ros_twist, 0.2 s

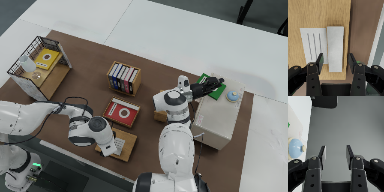R 668 -471 339, 67 -74 0, 0 0 100, 38. L 237 -46 58, 0 -1 -100, -100 -4 0, 54. Camera 5 -341 1189, 46 19 -87, 38 -93 0

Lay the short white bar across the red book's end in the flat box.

right_twist: {linear: {x: 0.000, y: 0.000, z: 0.000}, angular: {x: 0.00, y: 0.00, z: 0.00}}
right_gripper: {position: 0.038}
left_twist: {linear: {x: 0.002, y: 0.002, z: -0.029}, angular: {x: 0.00, y: 0.00, z: 0.00}}
left_gripper: {position: 0.054}
